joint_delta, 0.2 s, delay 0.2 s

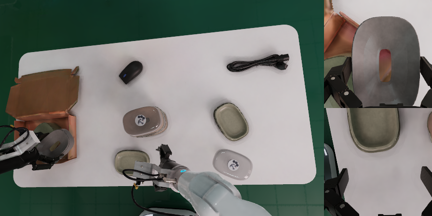R joints 85 -57 -78 81 -98 -56 46, 362 -45 56, 5 45 -89, 99 -13 -1, 103. L joints -79 33 50 -69 96 71 -43, 426 326 105, 24 -28 -93, -76 -65 0, 96. Camera 456 -200 894, 13 16 -98, 2 -99 -16

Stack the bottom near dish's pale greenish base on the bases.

R512330498422441471536501 L492494473689475473561487
